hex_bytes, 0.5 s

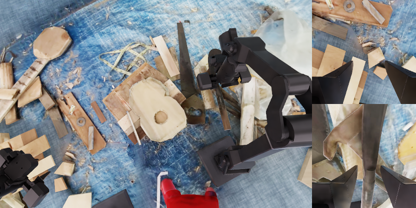R 254 657 196, 5 99 -16, 99 -2 17, 39. L -378 585 -104, 18 97 18, 75 -1 -66, 56. Camera 719, 0 98 19, 100 0 0

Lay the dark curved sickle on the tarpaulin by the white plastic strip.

80B7FE85780080080089B800800800800800800599
